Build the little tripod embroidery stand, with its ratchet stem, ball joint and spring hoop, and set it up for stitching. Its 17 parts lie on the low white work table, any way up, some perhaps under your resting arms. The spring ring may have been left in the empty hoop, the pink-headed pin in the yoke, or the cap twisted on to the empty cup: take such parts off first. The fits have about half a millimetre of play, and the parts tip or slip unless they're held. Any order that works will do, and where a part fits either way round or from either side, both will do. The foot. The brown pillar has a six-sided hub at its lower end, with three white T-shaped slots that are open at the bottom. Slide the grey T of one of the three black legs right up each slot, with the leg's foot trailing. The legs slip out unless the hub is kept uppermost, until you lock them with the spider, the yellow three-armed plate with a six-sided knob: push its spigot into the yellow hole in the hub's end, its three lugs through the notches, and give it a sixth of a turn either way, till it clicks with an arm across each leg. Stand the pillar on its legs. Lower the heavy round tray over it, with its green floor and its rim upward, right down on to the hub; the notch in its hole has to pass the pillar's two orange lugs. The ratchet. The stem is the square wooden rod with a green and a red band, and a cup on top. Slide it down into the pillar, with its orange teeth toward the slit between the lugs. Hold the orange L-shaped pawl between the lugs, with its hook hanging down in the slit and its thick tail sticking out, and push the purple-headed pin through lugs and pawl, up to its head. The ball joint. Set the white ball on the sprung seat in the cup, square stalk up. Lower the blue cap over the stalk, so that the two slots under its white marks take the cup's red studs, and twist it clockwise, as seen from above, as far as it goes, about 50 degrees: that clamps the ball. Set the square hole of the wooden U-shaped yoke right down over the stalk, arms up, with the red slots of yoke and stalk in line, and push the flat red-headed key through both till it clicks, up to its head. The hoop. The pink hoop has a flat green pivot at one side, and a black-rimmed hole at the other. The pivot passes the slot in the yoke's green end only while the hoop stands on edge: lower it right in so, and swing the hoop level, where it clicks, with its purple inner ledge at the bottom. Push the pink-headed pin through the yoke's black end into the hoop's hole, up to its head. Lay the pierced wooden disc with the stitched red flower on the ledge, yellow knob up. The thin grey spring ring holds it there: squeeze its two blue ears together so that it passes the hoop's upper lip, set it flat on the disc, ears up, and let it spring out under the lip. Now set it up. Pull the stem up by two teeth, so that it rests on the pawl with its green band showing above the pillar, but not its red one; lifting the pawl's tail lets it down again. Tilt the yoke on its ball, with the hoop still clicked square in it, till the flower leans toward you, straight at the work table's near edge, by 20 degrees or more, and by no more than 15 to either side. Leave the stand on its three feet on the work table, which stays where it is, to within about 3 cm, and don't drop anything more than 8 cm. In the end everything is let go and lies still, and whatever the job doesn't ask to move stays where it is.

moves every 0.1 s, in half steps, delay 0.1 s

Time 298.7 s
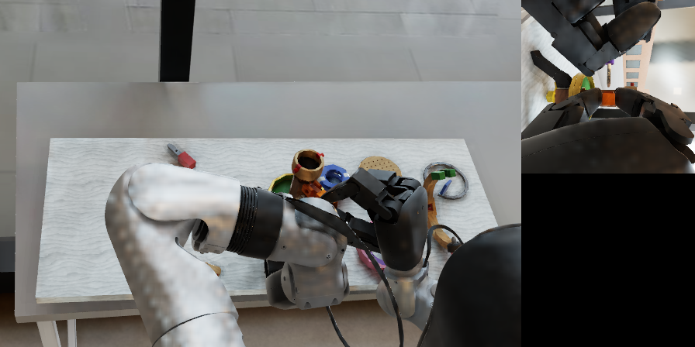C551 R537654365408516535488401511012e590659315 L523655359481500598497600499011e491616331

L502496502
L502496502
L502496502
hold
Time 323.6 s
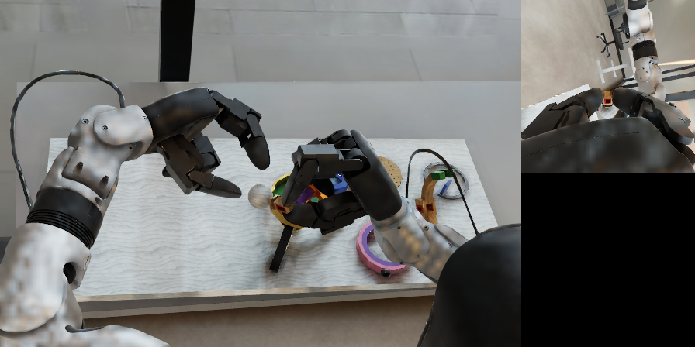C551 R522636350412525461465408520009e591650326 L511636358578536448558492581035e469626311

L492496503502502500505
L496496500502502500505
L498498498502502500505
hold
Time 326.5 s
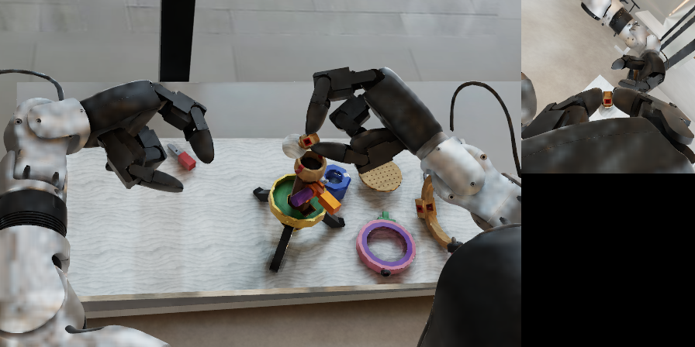C551 R528624363414539467450451572009e599634332 L497636358578536448558492581035e469626311

R517502532462520476495
R519506534460522476495
R519508534460520476495
R519514534460520476495
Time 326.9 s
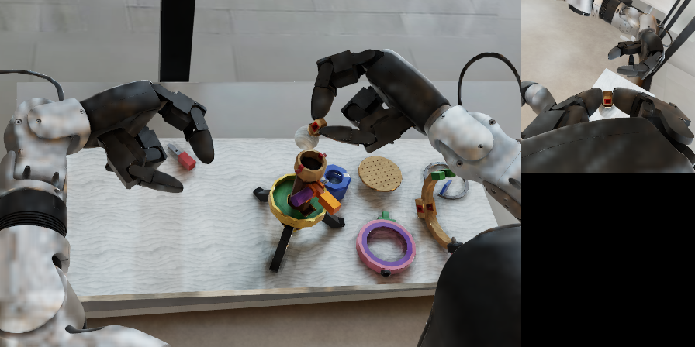C551 R530624367417544466452476585009e597627336 L497636358578536448558492581035e469626311

R519518532464520479495
R514520523473514485495
R511522515483510490495
R505520509490506495495
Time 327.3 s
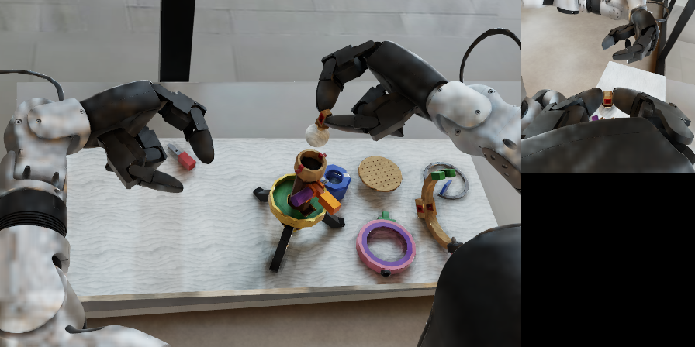C551 R532626371419547466458494591009e594622337 L497636358578536448558492581035e469626311

R503520506494504495495
R503518506494504497495
R505520509494504495495
R505520509494504497495
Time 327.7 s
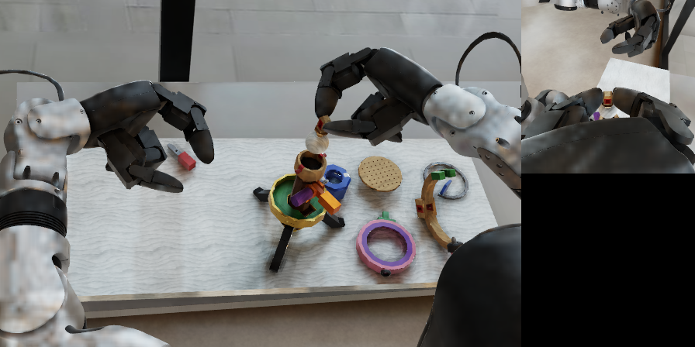C551 R532629371419547465459498591009e594623337 L497636358578536448558492581035e469626311

R503516508496504498495
R503508506
R503502506
R503502506
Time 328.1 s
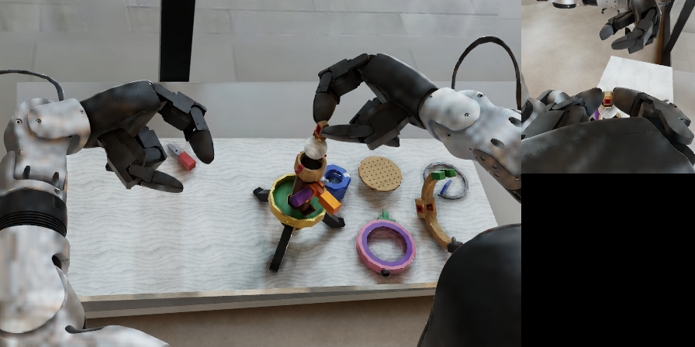C551 R532631372419547464459500591009e594623337 L497636358578536448558492581035e469626311

R503502506
R503502506
R504502504
R502502504
hold
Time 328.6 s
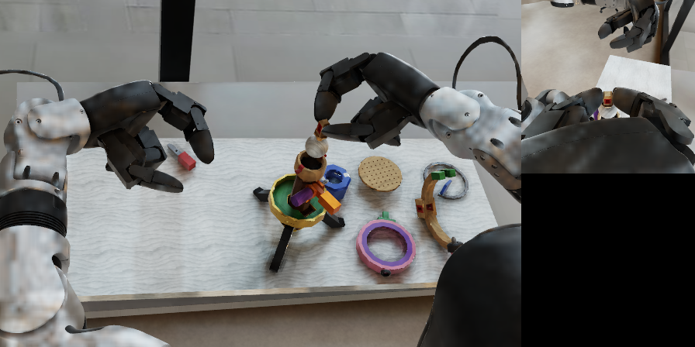C551 R532631372419548465460500592009e594623337 L497636358578536448558492581035e469626311

hold
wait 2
R498504498
R498510498500498498495
R498512500
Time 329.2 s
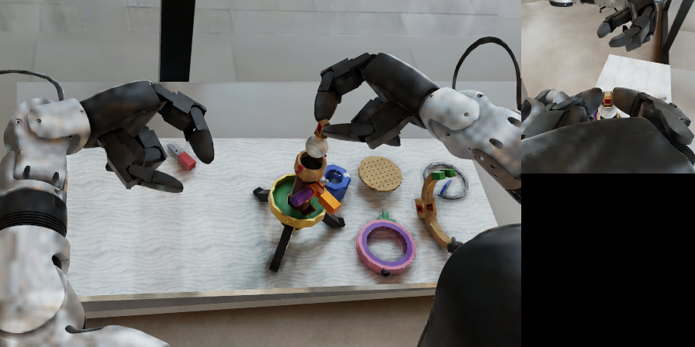C551 R532632372419548465461501592009e594624337 L497636358578536448558492581035e469626311

R498512500504500496495
R498510500
R500508500
R500508500
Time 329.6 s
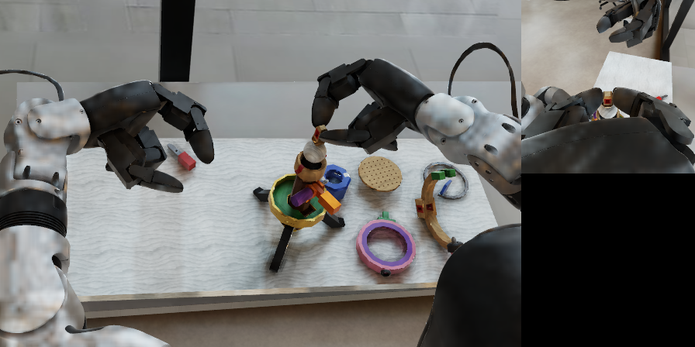C551 R532634372420549466461500592009e594625337 L497636358578536448558492581035e469626311

R500508500
R500506500
R498506500
R498508500
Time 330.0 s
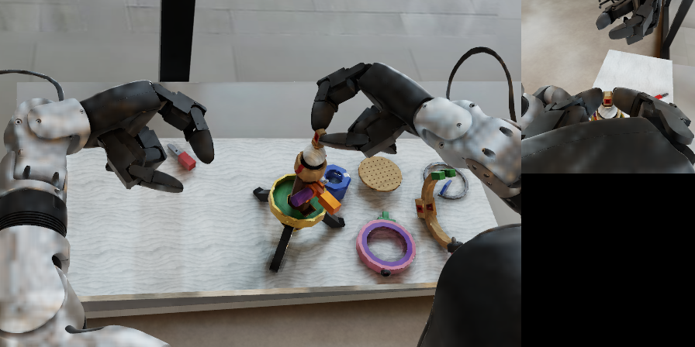C551 R532635373420550466461500592009e594626337 L497636358578536448558492581035e469626311

R498510500
R500510500
R500508500
hold
